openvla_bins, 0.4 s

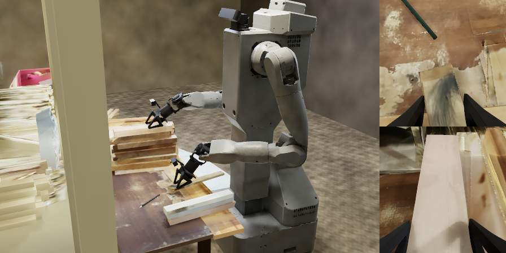R -221 -10 2118, -80 60 -5, -31 -33 89, 62. L -62 288 1954, -61 79 8, -30 -32 90, 43. Camera 979, 0 -94 -34

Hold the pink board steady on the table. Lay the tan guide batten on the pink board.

128 122 126 128 128 128 58 128 110 122 128 128 128 0
